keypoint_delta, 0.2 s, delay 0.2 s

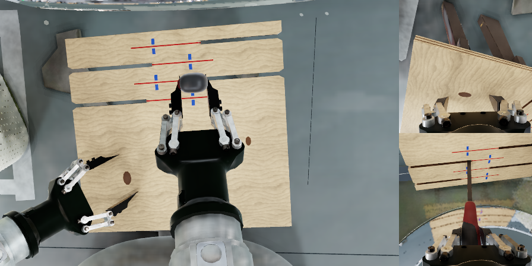R -76 561 -20, -16 69 70, -99 -15 -8, 29. L -214 732 -174, 58 76 29, -44 -1 90, 66. Camera 954, -12 98 -14, 99 12 0

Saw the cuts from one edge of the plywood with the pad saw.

R488554499472496497530505502 L493511495497507493493505501
